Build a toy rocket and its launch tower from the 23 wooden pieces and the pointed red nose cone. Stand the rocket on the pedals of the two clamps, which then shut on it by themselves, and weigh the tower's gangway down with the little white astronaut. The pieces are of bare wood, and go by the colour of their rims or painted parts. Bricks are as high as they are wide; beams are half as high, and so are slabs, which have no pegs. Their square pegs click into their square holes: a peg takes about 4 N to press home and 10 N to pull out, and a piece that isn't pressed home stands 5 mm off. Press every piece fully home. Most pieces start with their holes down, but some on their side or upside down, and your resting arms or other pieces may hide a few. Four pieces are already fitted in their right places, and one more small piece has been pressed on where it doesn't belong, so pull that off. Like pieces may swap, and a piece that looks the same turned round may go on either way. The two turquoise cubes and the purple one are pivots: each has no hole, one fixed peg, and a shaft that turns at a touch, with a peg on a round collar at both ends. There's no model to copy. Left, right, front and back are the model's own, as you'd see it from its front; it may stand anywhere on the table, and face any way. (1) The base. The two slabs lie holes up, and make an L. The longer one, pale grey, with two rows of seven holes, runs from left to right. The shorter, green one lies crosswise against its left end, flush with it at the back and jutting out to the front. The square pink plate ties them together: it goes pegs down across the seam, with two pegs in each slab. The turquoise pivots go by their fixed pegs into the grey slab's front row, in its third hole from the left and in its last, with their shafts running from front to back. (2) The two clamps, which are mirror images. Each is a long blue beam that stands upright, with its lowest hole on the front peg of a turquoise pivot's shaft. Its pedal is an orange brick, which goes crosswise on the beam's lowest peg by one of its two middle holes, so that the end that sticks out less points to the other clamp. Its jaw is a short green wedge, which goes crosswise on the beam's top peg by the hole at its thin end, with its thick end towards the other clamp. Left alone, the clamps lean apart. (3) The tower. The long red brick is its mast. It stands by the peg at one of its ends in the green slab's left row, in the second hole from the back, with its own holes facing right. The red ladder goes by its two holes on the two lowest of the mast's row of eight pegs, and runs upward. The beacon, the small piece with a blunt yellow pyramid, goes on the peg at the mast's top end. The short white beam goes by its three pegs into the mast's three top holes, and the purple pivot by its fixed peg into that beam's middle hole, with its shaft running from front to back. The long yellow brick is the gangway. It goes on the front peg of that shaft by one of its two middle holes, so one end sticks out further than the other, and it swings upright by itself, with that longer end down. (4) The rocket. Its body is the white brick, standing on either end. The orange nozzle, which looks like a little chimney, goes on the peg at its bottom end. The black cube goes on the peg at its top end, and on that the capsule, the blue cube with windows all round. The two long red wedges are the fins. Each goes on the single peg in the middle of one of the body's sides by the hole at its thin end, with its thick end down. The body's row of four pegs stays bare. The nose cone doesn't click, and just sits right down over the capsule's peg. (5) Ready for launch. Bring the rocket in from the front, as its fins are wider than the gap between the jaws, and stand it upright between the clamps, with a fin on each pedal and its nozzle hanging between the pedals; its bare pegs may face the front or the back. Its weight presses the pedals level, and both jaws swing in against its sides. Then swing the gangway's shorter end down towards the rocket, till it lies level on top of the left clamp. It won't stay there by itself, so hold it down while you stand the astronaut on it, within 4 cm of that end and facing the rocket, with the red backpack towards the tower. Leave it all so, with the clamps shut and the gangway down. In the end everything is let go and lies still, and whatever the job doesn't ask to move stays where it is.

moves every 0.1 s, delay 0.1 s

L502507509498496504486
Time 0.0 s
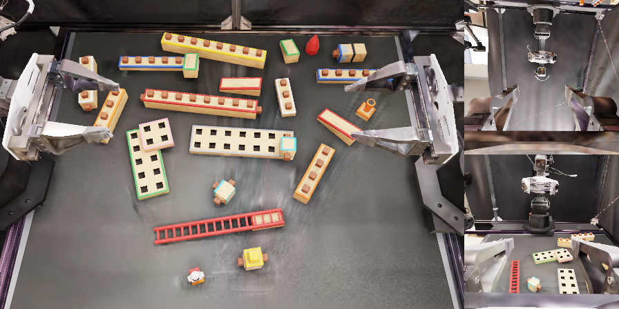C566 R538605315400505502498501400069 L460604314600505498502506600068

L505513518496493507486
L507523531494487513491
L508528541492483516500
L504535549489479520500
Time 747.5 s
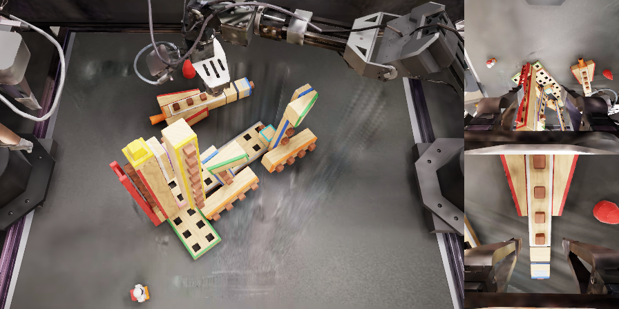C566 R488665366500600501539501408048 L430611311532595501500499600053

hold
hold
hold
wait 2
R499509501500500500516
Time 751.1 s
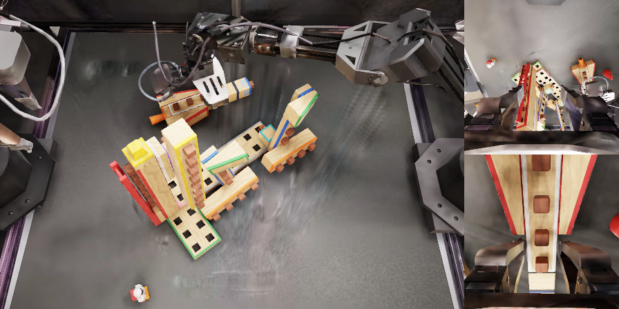C566 R487678365500600501539501408031 L430611311532595501500499600053

R499499500500500501470
R500500499500500500470
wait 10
R499488499
R500476499
R502458496
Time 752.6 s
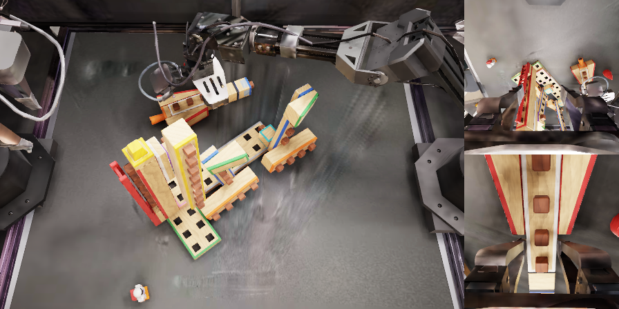C566 R488678365501600501539500408031 L430611311532595501500499600053

R501440494501501503490
R504422489502502506490
R509414483502503507490
R516415475502503507490
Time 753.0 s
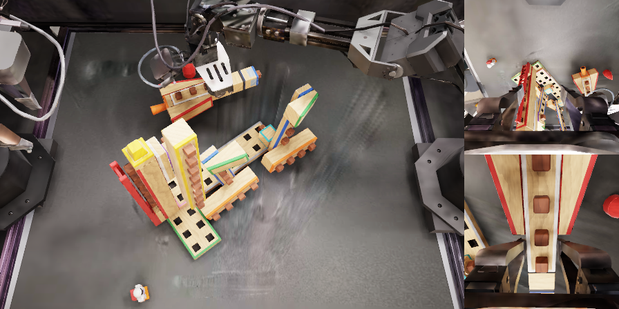C566 R491662364501600500536500407031 L430611311532595501500499600053

R522422469502503506490
R527426467501503506490
R532429468501503505490
R537434468501503505490
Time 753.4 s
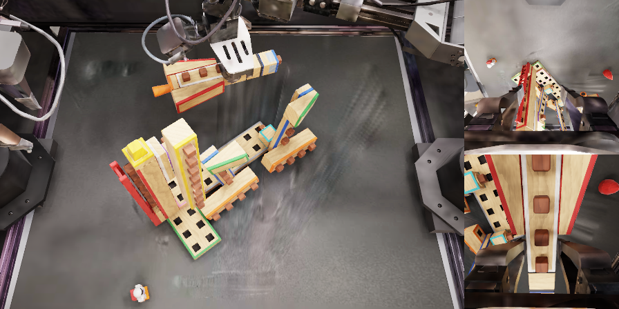C566 R499638355496600502531503405031 L430611311532595501500499600053

R541438468501504505490
R545443467501503505490
R548446467500503505490
R553452467500503505490
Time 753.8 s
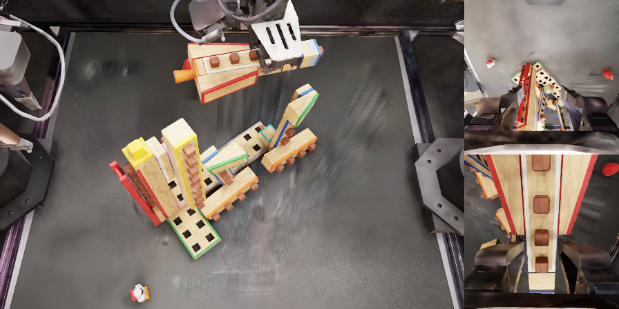C566 R513618345491600503526505404031 L430611311532595501500499600053

R555458467500504505490
R558467464499505505490
R559475462499505505490
R559489459498506506490
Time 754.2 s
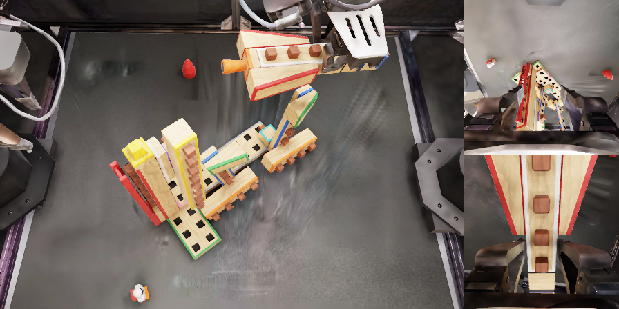C566 R533604333484599504519507402031 L430611311532595501500499600053

R559499458498507507490
R554510462497507507490
R550517467497507507490
R541521475497506505490
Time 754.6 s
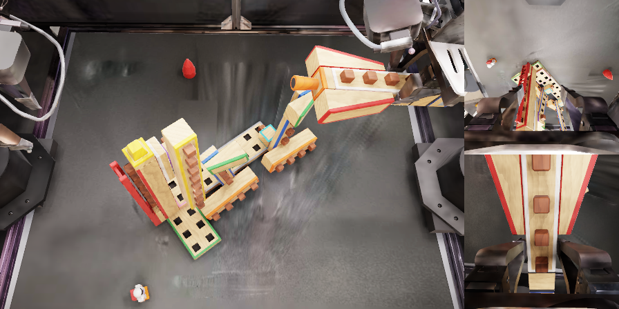C566 R557603317474597502506504400031 L430611311532595501500499600053

R534522480497505504490
R524519486497503502490
R517517490498502501490
R507511495
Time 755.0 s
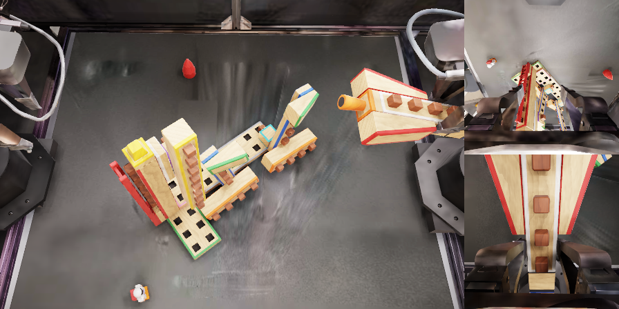C566 R568609312469595500500500400031 L430611311532595501500499600053

R501507498 L500500500
R500509503505496495490
R502514506510493491490
R507519511517487484490
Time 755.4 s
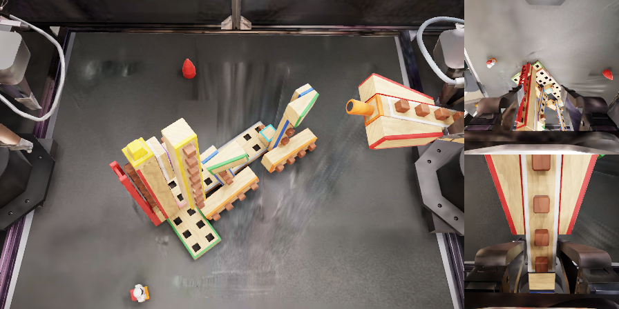C566 R570611312469595502502502400031 L430611311532595501500499600053

R509522515521483480490
R510520520526480477490
R510518524529479475490
R507510525532478475490
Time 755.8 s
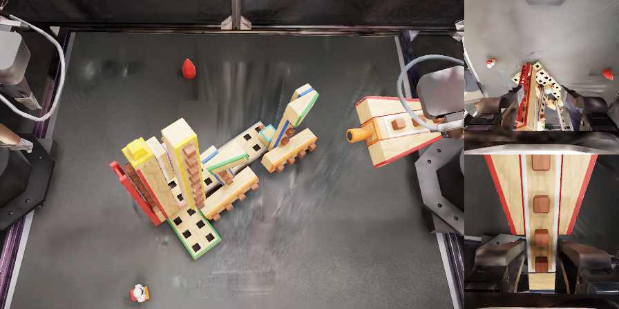C566 R575617318487597521525524406031 L430611311532595501500499600053

R505504525534478476490
R498496523535478478490
R493491521536478479490
R479490515537479481490
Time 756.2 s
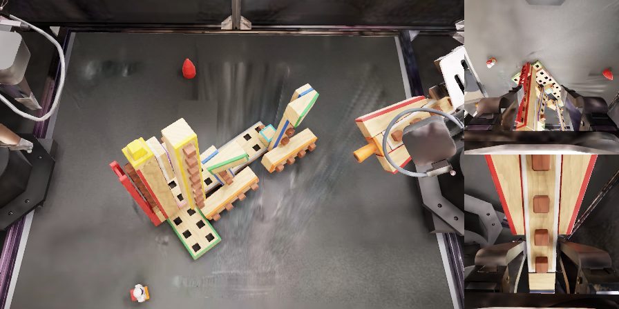C566 R577617326501584554558544431031 L430611311532595501500499600053

R467490510538479483490
R452495501538477484490
R443501493538476484490
R438508485537475484490
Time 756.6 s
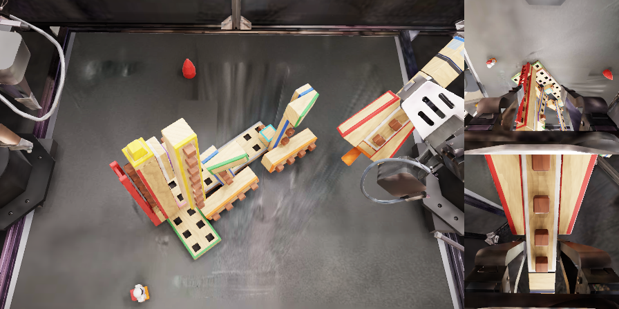C566 R563615328494551586583550476031 L430611311532595501500499600053

R436512478536473485490
R438519470534472484490
R440523465533471484490
R447528462531471484490
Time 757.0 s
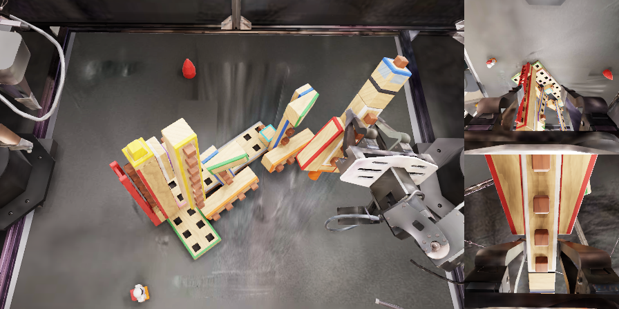C566 R544620321475524594592537516031 L430611311532595501500499600053

R452532461529472484490
R457531470525476486490
R460528481521480488490
R468520494515486492490
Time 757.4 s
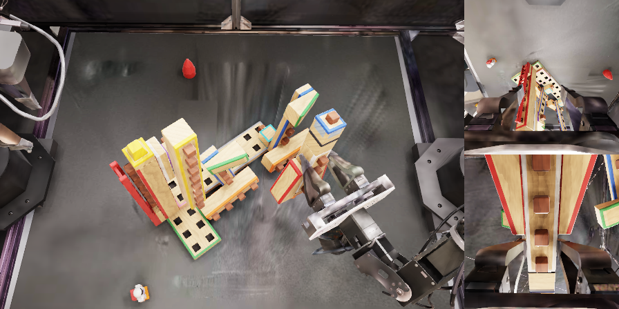C566 R528630310448504586585511551031 L430611311532595501500499600053

R474514506511492494490
R485508506508496496490
R493504504505498498490
R497502499504498499490
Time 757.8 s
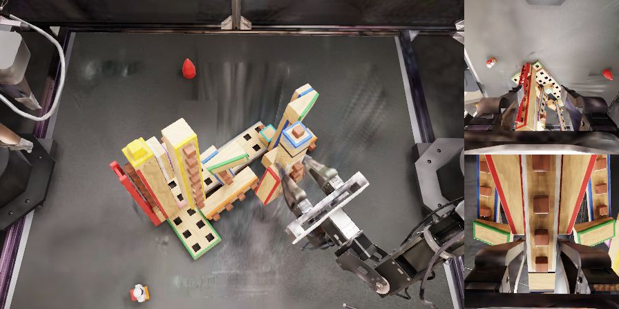C566 R520635311441500581581502559031 L430611311532595501500499600053

R498502499504499499490
R499502499504499499490
R499501499504499499490
R500500501503500500490
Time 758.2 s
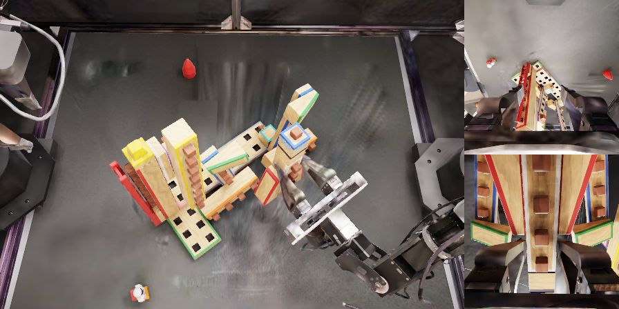C566 R520635311440500580580501560031 L430611311532595501500499600053

hold
hold
hold
hold
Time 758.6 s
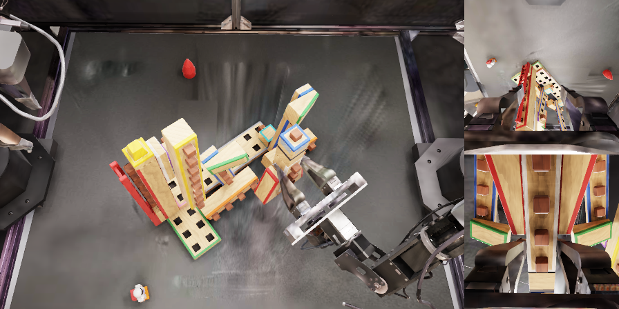C566 R520635311440498580580499560031 L430611311532595501500499600053

hold
R495499507
R489499513
R491500513
R491500512
R491499508
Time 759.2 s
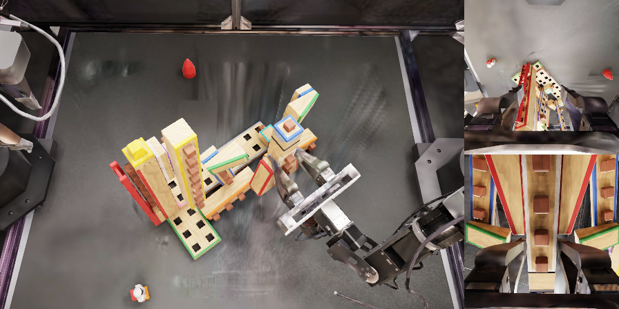C566 R517635315440498580580499560031 L430611311532595501500499600053

R491499509499499500490
R491499509
R493499506
R494498505
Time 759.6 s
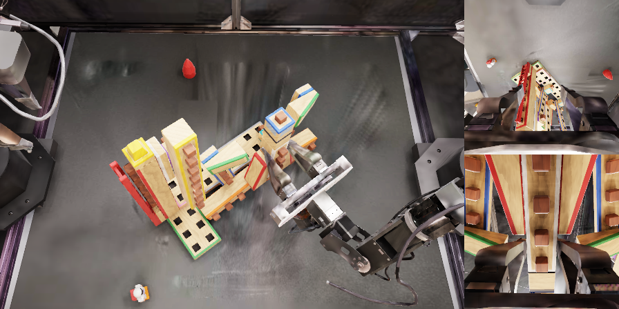C566 R515635318440498580580499560031 L430611311532595501500499600053

R494499505
R494499505
R494498505
R495498503
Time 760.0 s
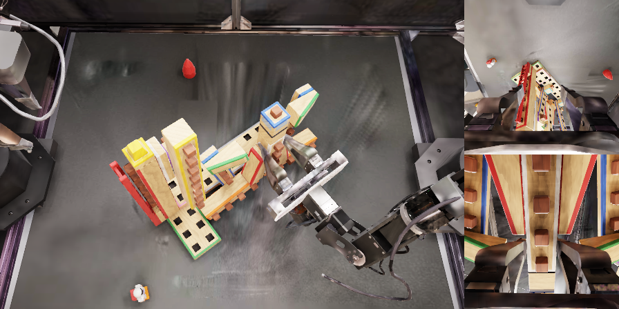C566 R513635321440498580580499560031 L430611311532595501500499600053

R496498500
R497498499
R498498498
R498498498
R498499498
R498498499
R498498498
R498498499
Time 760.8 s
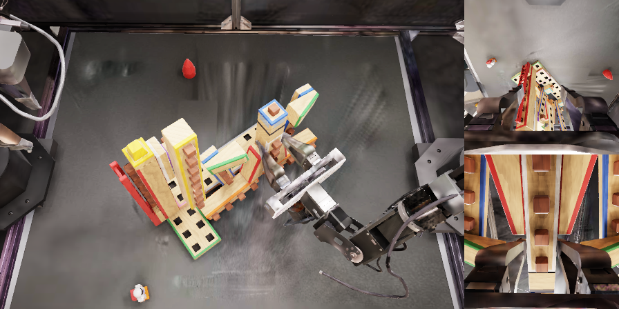C566 R512635321440499580580499560031 L430611311532595501500499600053

hold
R499498499
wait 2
R501501500
R500501500500499501490
R500504500
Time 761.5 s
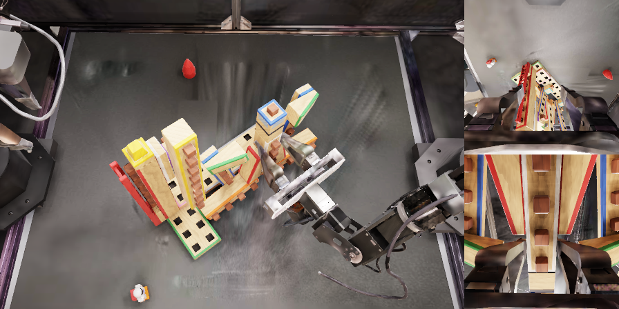C566 R512635321440498580580499560031 L430611311532595501500499600053

R501507501
R502509502
R502510502
R502510502
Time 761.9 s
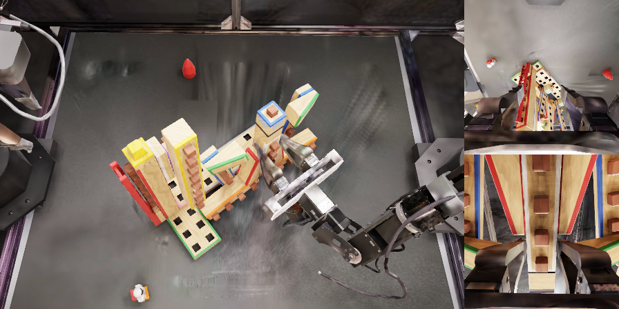C566 R512636321439498579579501561031 L430611311532595501500499600053

R502509502
R503511503
R503511503
R503509503
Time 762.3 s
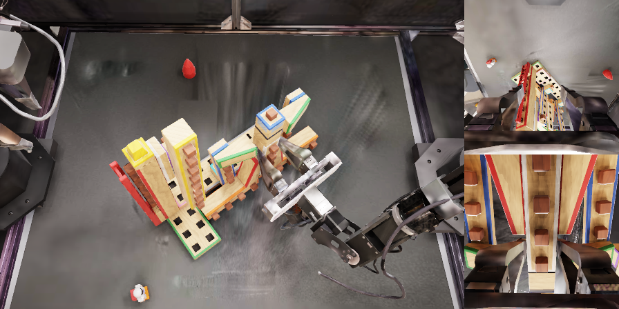C566 R511638321439498579579500562031 L430611311532595501500499600053

R503506503
R503505503
R503505503
R503505503
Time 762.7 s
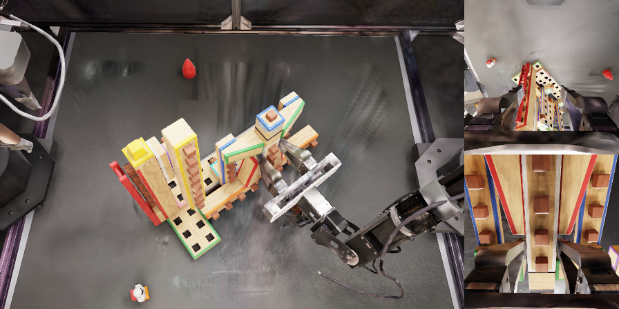C566 R511639321439498579579501561031 L430611311532595501500499600053

R502504503
R502505502
R502504502
R500500500500500500490
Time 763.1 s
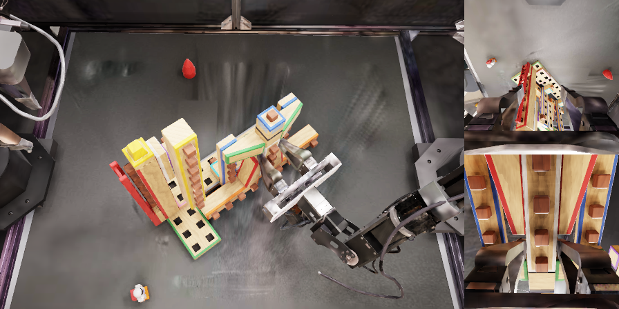C566 R512639321439497579579501561031 L430611311532595501500499600053

hold
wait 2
L512504502499502500509
L523507505498504500509
L538514513497505500505
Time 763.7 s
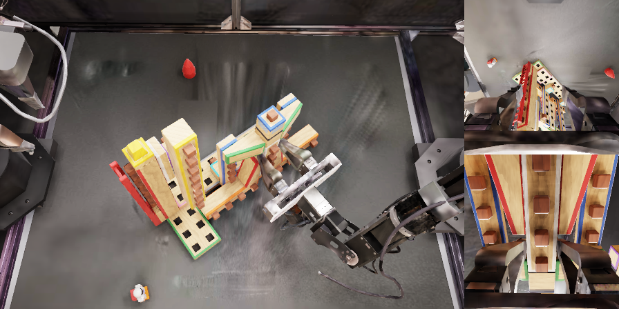C566 R512639321439497579579501561031 L432612311532595500502500600059

L548517519496505499500
L556521531495504497500
L558523539494503495500
L554524549495501493500
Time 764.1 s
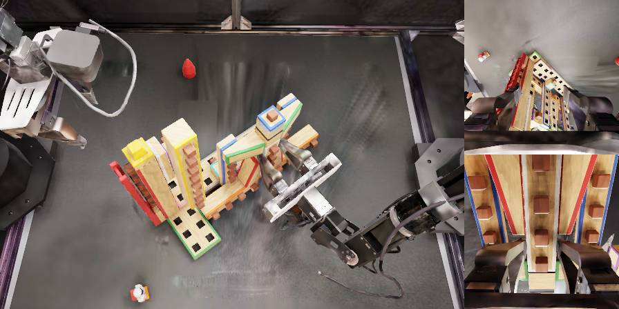C566 R512639321439497579579501561031 L448620318531595493510504599062

L549525554496499492500
L541525560498498491500
L535526563499497491500
L527527567500495491500
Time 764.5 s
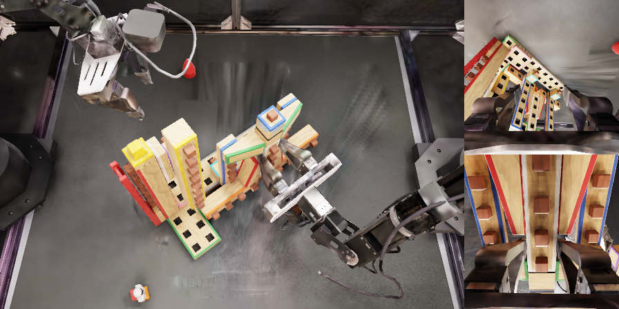C566 R512639321439497579579501561031 L464632337537592489511508599062

L521528568501494491500
L512529570503493492500
L506530569504493492500
L500529565505493493500
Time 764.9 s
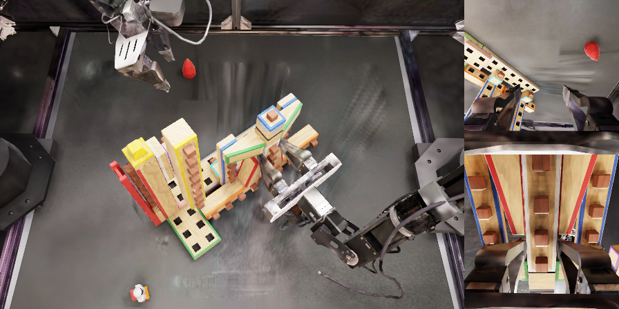C566 R512639321439497579579501561031 L469646361544590492506506600062

L497529561505493494500
L496528548504494495500
L496527536503495496500
L498522524503496497500
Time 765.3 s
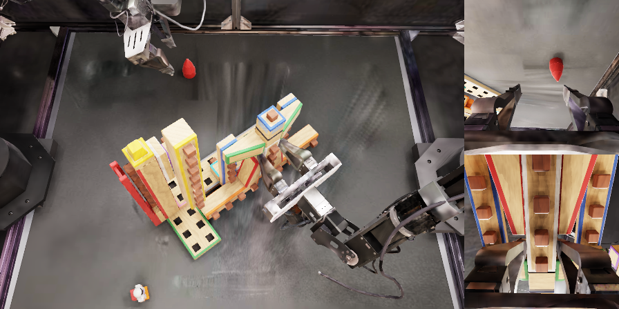C566 R512639321439497579579501561031 L467659380548588498500502600062

L499518516502497498500
L500508508
L500501503
L501496501
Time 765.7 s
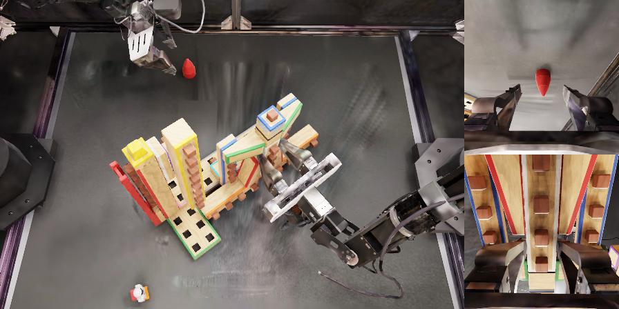C566 R512639321439497579579501561031 L466666385549587501497500600062

L501495500
L501495500
L501495500
L501495500
L500494501
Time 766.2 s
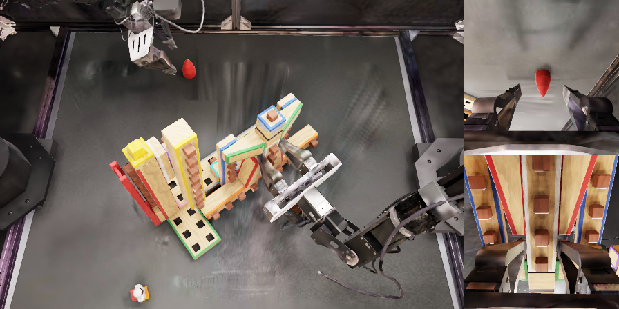C566 R512639321439497579579501561031 L466667385549587501497501600062

L501495500
L500496501
L500497500
hold
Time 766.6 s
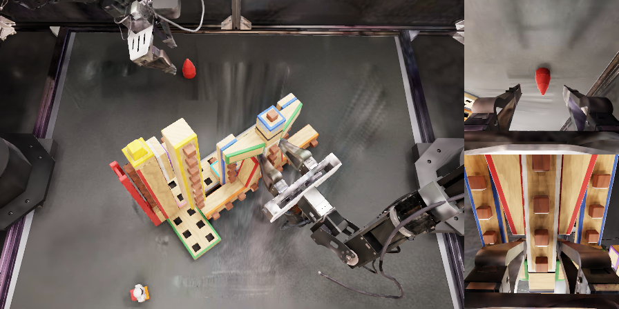C566 R512639321439497579579501561031 L467666385550587501497500600062

hold
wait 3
L505509501
L511517502
L510516501
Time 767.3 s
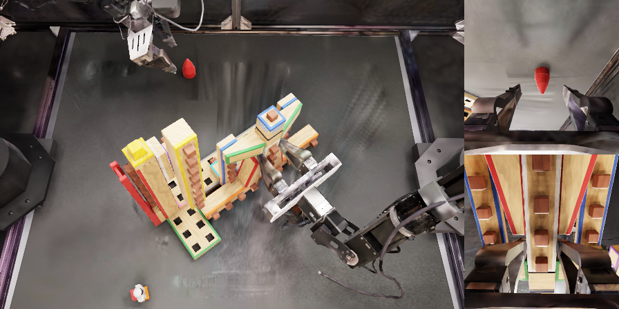C566 R512639321439497579579501561031 L467666385550586502496500600062

L512516501
L515515501
L515515501
L514513500
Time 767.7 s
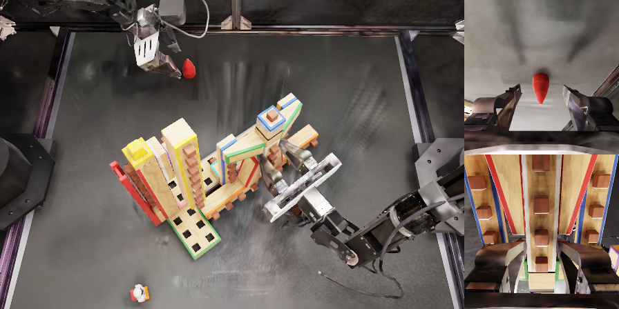C566 R512639321439497579579501561031 L469672386550587502495500600062

L512511500
L511510500
L511509501
L511508500
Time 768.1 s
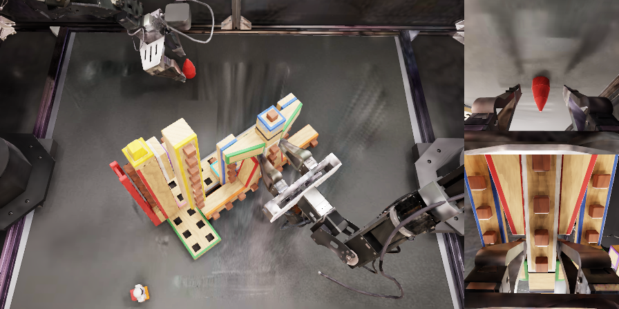C566 R512639321439497579579501561031 L471675386550587502495500600062

L511508499
L510508499
L509505499
L507503500
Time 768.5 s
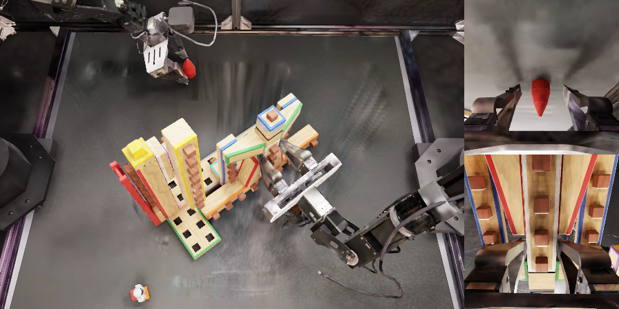C566 R512639321439497579579501561031 L472677386550587502495501600062

L507502499
L506502500
L506501500
L506501500
L505501499
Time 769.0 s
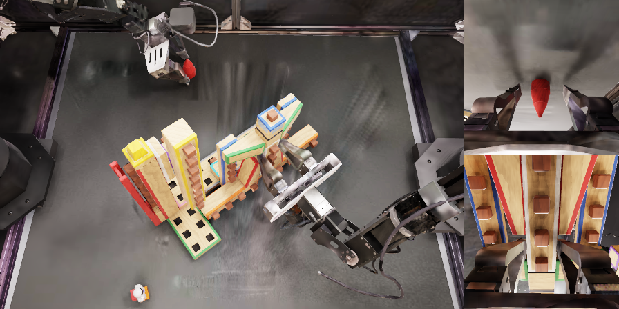C566 R512639321439497579579501561031 L473677386550587502496500600062

L503502499
hold
hold
hold
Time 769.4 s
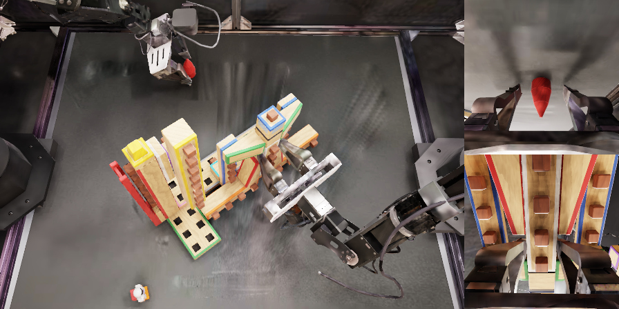C566 R512639321439497579579501561031 L474678386550587502496500600062

hold
L500500499500500500460
L500500500500499500460
L500500500500499500460
L499501499500500500471
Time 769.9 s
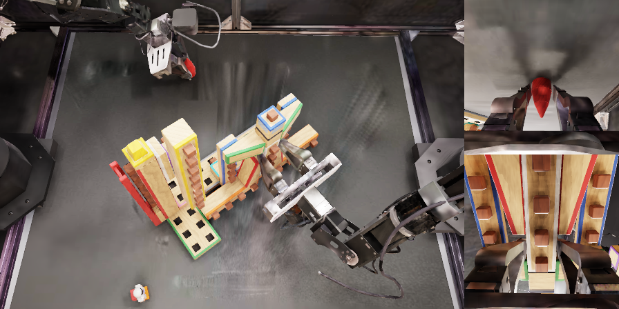C566 R512639321439497579579501561031 L474678386550587502496500600030

L499500499500500500471
L499500499500500500471
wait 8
L503488500
L506476500500501499490
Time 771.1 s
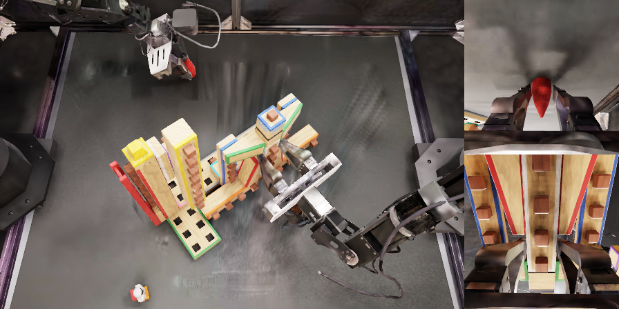C566 R512639321439497579579501561031 L474678386550587502496500600030

L515458497500504498490
L525443497501506496490
L537436491501511495490
L546434485500514495490
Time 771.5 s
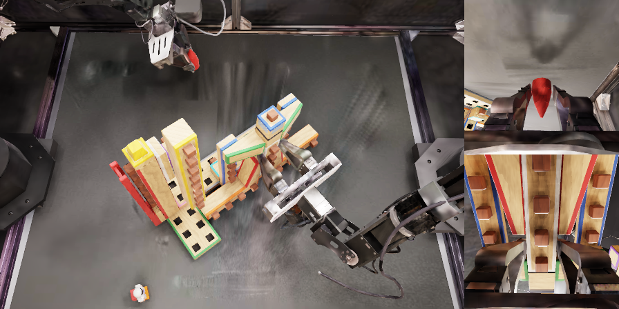C566 R512639321439497579579501561031 L478666384551586498500502600030

L551436478500516496490
L552437472500517496490
L550439467500518496490
L548444463499519497490
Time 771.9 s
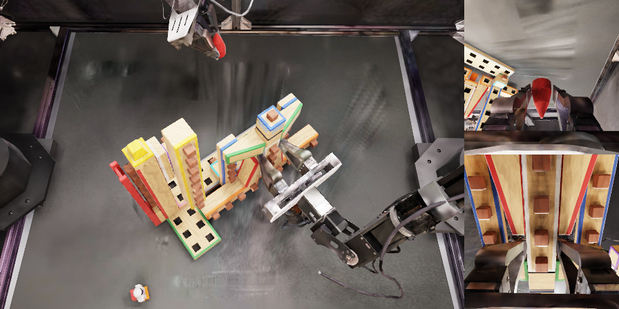C566 R512639321439497579579501561031 L496642373553583485523503597030

L545449458499520498490
L541450453500520499490
L535450449500520500490
L530449445501520500490
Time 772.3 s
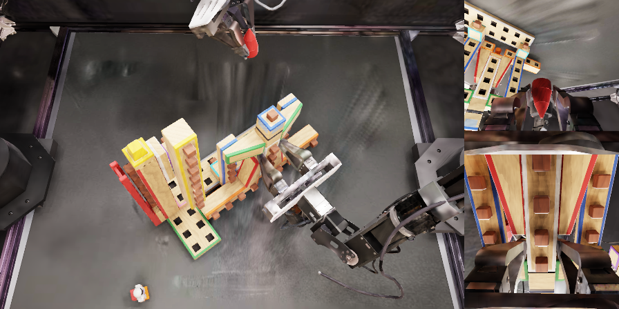C566 R512639321439497579579501561031 L509627359549583473543503590030

L522450443502520500490
L516451440503520501490
L508460439504520501490
L502468438505519502490
